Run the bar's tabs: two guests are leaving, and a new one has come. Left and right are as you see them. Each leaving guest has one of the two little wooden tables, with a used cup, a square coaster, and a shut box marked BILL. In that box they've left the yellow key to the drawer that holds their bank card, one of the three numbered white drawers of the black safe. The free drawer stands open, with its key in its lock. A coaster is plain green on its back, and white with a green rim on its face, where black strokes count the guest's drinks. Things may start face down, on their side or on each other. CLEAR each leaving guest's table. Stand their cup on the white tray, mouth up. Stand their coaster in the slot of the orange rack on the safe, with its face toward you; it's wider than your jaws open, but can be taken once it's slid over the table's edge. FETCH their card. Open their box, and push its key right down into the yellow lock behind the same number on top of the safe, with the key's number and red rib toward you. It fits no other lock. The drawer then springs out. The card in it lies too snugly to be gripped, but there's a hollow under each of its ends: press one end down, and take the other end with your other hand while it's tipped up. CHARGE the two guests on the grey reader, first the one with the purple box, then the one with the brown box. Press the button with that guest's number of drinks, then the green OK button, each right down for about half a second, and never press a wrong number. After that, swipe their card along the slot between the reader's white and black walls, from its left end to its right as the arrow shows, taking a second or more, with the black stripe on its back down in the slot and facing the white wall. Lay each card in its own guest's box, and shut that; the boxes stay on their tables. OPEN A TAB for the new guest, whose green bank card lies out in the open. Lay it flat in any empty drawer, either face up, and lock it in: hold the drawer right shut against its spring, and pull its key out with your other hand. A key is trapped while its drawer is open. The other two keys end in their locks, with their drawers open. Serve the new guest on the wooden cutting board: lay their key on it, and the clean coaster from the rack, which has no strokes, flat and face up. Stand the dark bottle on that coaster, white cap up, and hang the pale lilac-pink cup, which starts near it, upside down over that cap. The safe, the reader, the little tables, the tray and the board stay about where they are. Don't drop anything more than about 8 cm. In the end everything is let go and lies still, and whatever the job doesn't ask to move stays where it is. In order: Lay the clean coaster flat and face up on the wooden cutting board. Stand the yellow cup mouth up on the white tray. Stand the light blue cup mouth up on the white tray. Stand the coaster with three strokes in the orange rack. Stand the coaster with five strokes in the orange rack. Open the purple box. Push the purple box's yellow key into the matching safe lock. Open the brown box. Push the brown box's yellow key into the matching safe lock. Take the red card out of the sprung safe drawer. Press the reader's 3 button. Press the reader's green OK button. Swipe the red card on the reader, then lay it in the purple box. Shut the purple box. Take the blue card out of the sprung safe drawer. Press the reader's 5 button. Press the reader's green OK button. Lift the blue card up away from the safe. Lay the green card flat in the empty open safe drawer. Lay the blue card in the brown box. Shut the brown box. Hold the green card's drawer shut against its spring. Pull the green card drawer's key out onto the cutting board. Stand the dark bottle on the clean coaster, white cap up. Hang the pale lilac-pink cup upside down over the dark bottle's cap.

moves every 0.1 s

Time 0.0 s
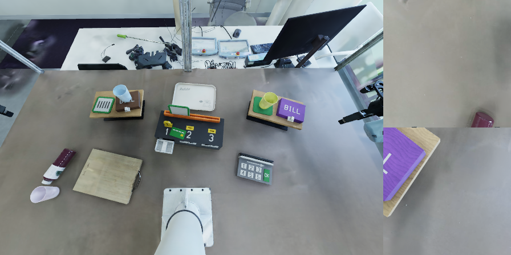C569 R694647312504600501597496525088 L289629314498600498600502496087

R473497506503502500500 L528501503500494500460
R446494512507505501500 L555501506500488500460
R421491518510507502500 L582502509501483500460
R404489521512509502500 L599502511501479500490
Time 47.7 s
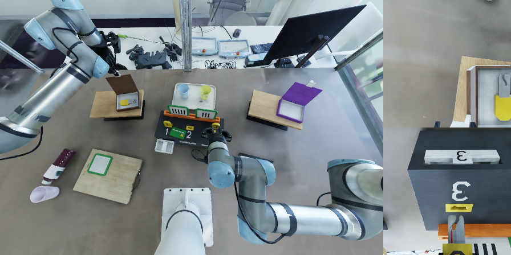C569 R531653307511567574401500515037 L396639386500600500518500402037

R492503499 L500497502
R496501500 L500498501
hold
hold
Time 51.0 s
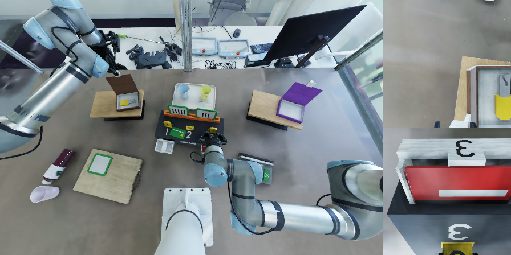C569 R530668307512567574401500516037 L396639386500600500518500402037

hold
hold
hold
hold
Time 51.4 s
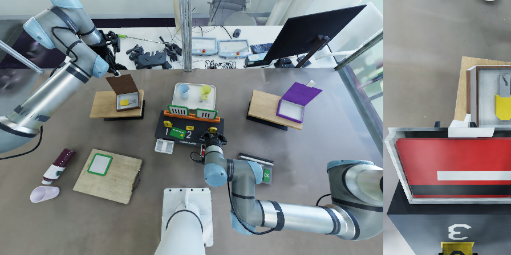C569 R530668307512567574401500516037 L396639386500600500518500402037

hold
hold
hold
hold
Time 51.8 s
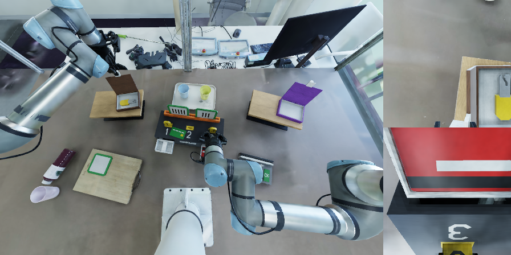C569 R530668307512567574401500516037 L396639386500600500518500402037

hold
R500501499500500500521 L500489499
R500501499500500500521 L500478497
R500491497500500500521 L503476478
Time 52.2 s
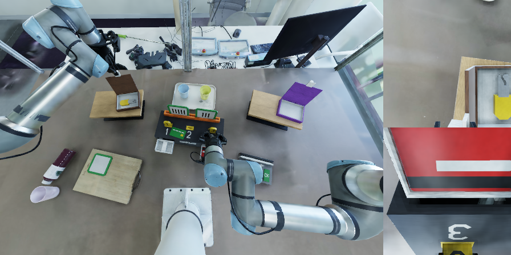C569 R530668307512567574401500516039 L397637386500600500518500402037

R500480494500500500521 L505476460
R499470492499502503517 L508486438
R498462491499504506500 L509496421
R496462490498512516500 L511518419500499501511
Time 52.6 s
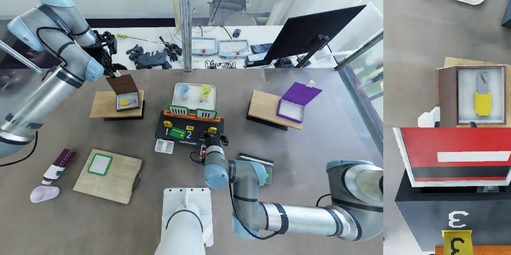C569 R530662305511567573402498517058 L398633374501600500517500402037

R495463490496520526500 L511536423500499501511
R494467490494531537500 L508557439500499500511
R493469492493539546500 L506572454500499500511
R492471492491546551500 L503579474
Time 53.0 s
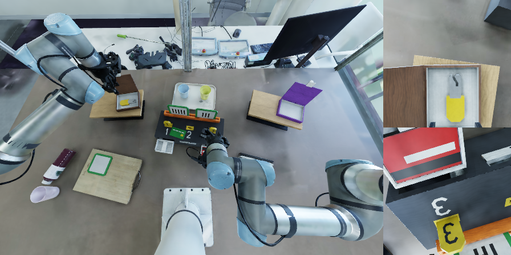C569 R528654303508573568412473539058 L401644358500600501518501402048

R492472492489550554500 L501583489
R491472492488554554500 L499574498
R491472492486556553500 L498564503
R491472492485558551500 L498550503
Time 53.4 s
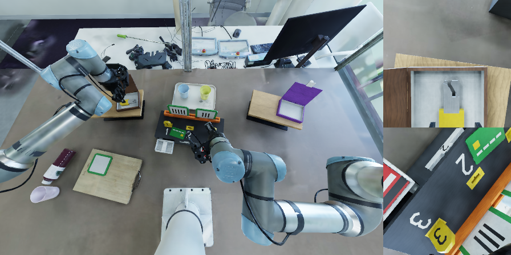C569 R526648301501581559455448573058 L401662357500600501518501402048

R491472492483559549500 L498539502
R491472492482560547500 L498530501
R491472492481561545500 L498525500
R491472492479563542500 L498517499
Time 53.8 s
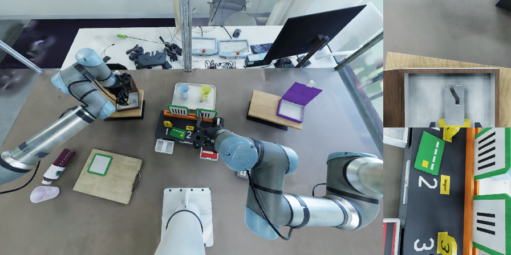C569 R524642299494588548517454587058 L401669357500600501518501402048

R491472492478564540500 L498512499
R492473492477562536500 L498507499500500500460
R492474492478559533500 L499504499500500500460
R494479494481548526500 L499503499500500500460
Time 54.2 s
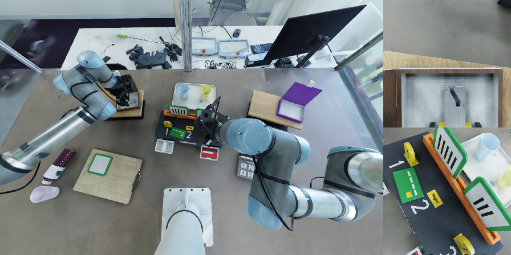C569 R522636297488592537564479573058 L401671357501600501518501402048

R495483495485538519500 L499502499
R497488497490525512500 L499502499500500500462
R498492498494515507500 L499502499499500501462
R499495499497508504500 L499501499499500501462
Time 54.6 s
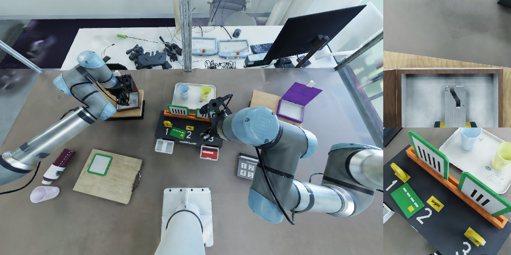C569 R521633296484594530586498551058 L401671357501600501518501402038

R499497500498504502500 L499501499
R500498500 L499501499
R500498500 L499501499
L499502499
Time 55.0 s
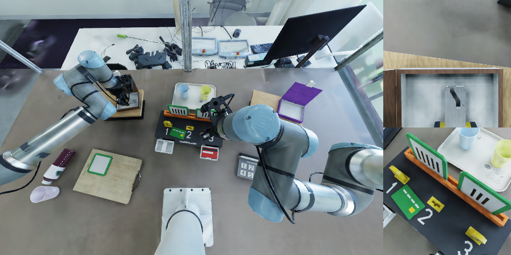C569 R521632296483594529587500549058 L401671357500600500518500402038

L499502499
L499502499
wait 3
R474487503500504513500 L499481493
R449473506500508526500 L499461488
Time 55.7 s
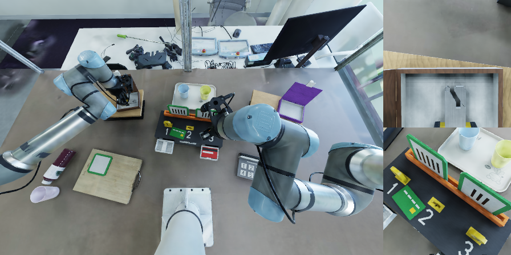C569 R520631296481594530587502548058 L401671357500600500518500402038

R425460509498512539500 L500442483
R410452511496514547500 L500427481500499500490
R406449511494513550500 L507426476496492500490
R406448511492512550500 L514428473493485500490
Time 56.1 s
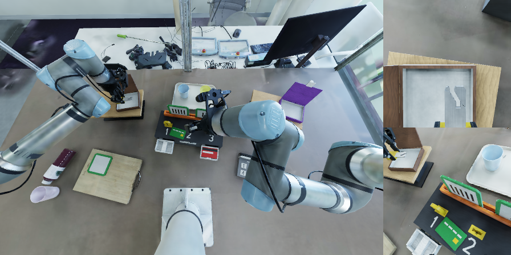C569 R500621299453582532586534539058 L401656352500600499520499402038

R423456509492509542500 L529438468486472502490
R439464507492507533500 L544446465480461504490
R460476504494504522500 L557455461475450508490
R476486502496503513500 L566462458470442512490
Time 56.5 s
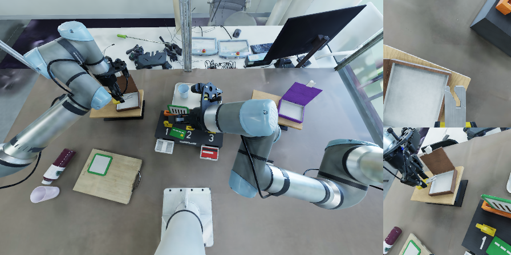C569 R485612301433568531574559531058 L408644345499599487542488410038

R487493501498501507500 L572466456468438518490
R494497501499501504500 L577469454466436522490
R497499500 L579470453466437528490
L580470453465438532490
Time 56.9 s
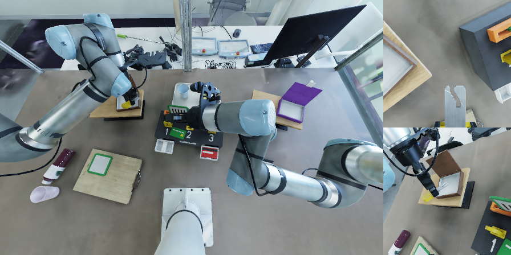C569 R481610301429564531571564529058 L427636333499590456586479454038

L580470453465441538490
L580469453465443542490
L580469453465447547490
R501502500 L580469453465450550490
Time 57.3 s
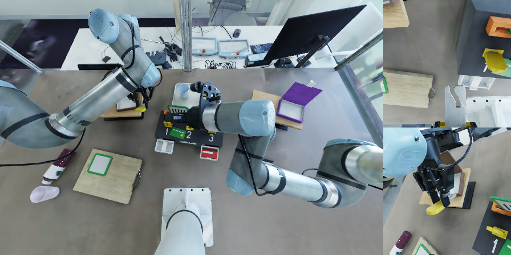C569 R481610301429563531570565529058 L446630322498572431600505503038

L577470456467456551490
L574471458468461552490
L561475465474471543490
L548480472479478535490
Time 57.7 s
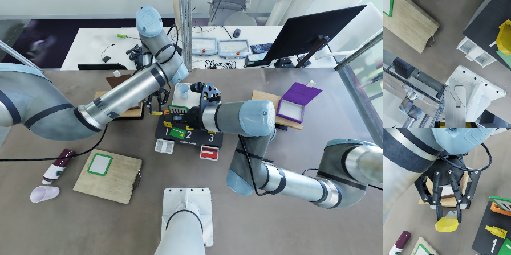C569 R481611301429564531571565529058 L463624313499551414583548528038

L532485481486486523490
L519490488492492514490
L511494494496496508490
L506496497498498504490
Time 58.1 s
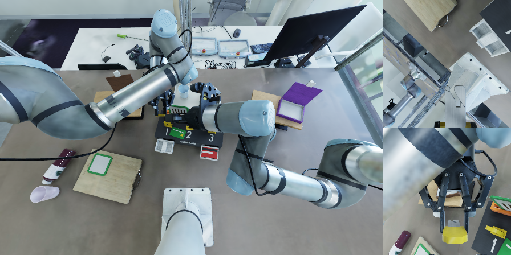C569 R481611301429564531571564529058 L468621309500543410572562530038

L504498499
L502498499
L502498499
L501499500
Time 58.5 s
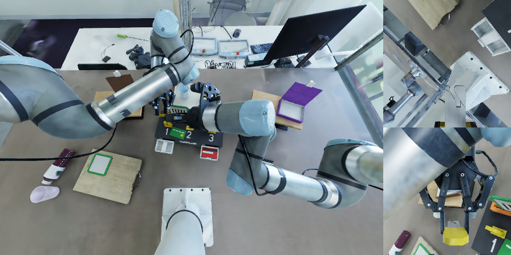C569 R482611301429564531571564529058 L469621309500542409571564530038

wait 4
R491505507
R482511515
R476517519
R473520520500499500500
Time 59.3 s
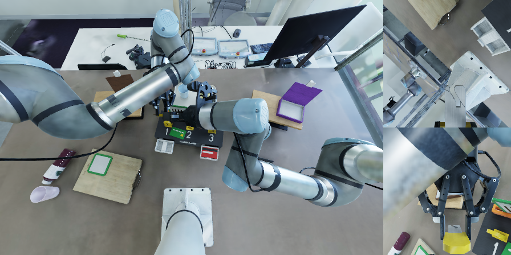C569 R478613304429564531571564529058 L469621309500543409571564530038

R475520517
R477518514
R483513509
R489509505
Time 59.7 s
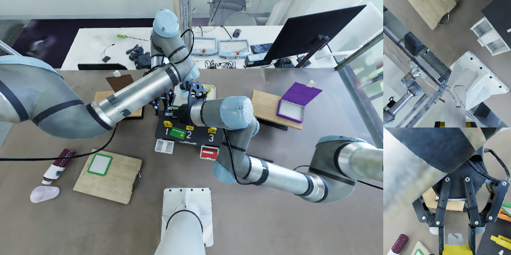C569 R473617307429564530571564529058 L469621309500543409571564530038

R494505503
R497503501
R498502500500500500460
R499501500500500500460
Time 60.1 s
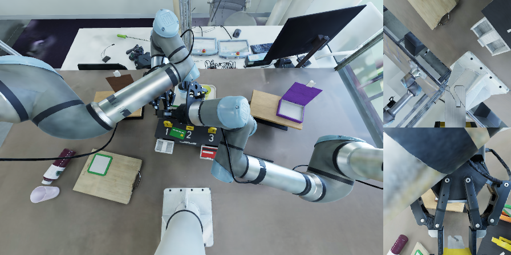C569 R472618308429564530571564529058 L469621309500543409571564530038

R499500499500500500460
hold
R499500499500500500460
R500500499500500500462
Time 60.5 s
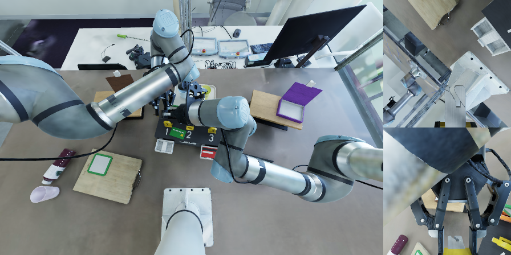C569 R472618308429564530571564529039 L469621309500542409571564530038

R500500500500500500462
R500500500500500500462 L500500500500500500524
L500500500500500500524
L500500500500500500524
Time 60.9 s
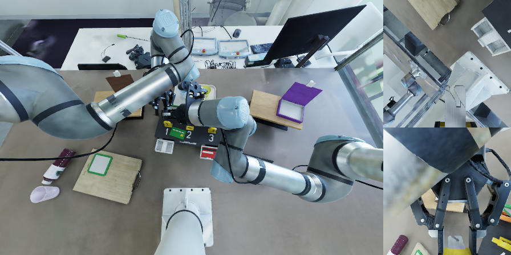C569 R472618308429564531571564529039 L469621309500542409571564530038

L500500500500500500524
R502498499 L500492516500500500521
R505496498 L500484532500500500506
R512506500494502493490 L495480540504502495500
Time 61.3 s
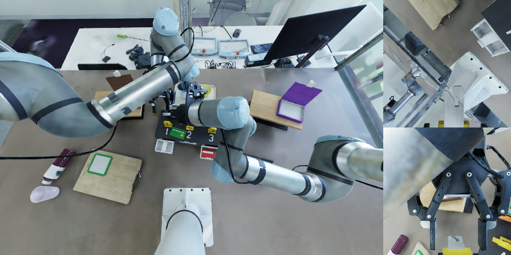C569 R472618308429564530571564529039 L469620312500542409571564530061

R520517502488504486490 L490477542509504490500
R531533506481509475490 L476483528519510480500
R537545509475512467490 L464489513528516471500
R543553511472516460490 L455496499535523465500
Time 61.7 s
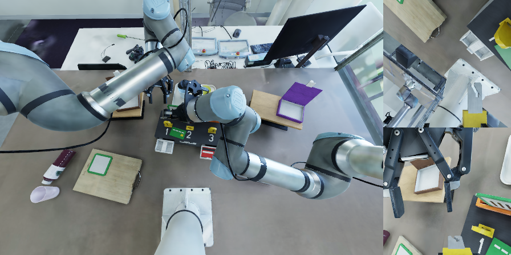C569 R477623308440576526580557520039 L466616319500551414578553532061

R547558512471518456490 L449500488540529461500
R548560512473519455490 L449505479541536459500
R548559511475520455490 L451508474541541459500
R543555509480516463490 L457514469539548460500
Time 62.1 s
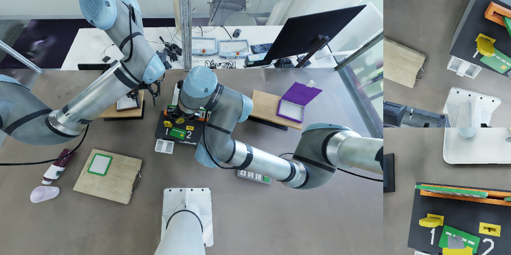C569 R488640312479597510597522495039 L452618317502578438598510516061

R539551508485513471490 L462519467538553462500
R531542506491508481490 L467523465537558466500
R524536505495505489490 L472527463536562469500
R516524504497503494490 L474529464536565474500
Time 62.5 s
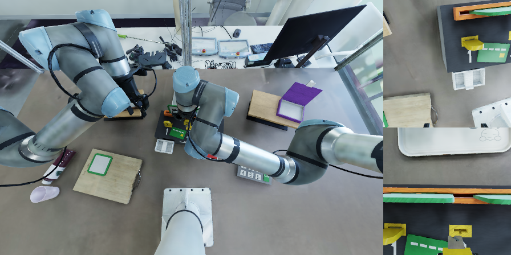C569 R495650313498600501599503486039 L444623310504592460596485476061

R510516502499502497490 L476530464536566478500
R507510501 L477529465535565484500
R504506501 L479528467534564488500
R503503500 L483522473529553492500
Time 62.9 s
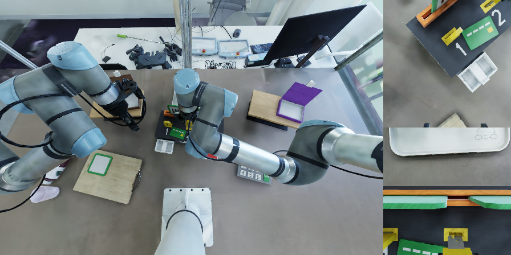C569 R497653313500600500599500485039 L438630302506599486565485426061

R502502500 L487517479523542495500
R502501500 L492510486515528497500
L496506491509517499500
L499503495505509499500
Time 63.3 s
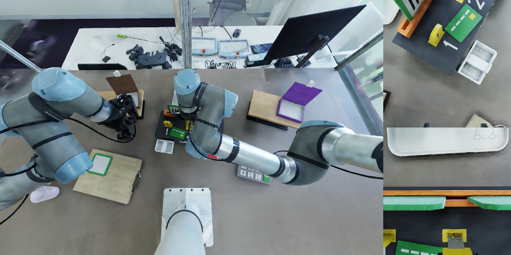C569 R498654313500600500599500484039 L434634297508600502536499407061

L500501497502504500500
L501501498
hold
hold
